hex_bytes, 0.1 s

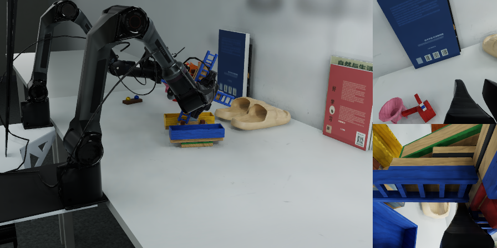R 70 291 1215, 26 14 95, 38 -93 4, 31. L -57 308 1598, 88 18 44, 37 35 -86, 27. Camera 451, 0 30 95, 100 -1 0

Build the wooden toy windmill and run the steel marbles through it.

800800800808805808FFF7BA78D84188677E76EBC9
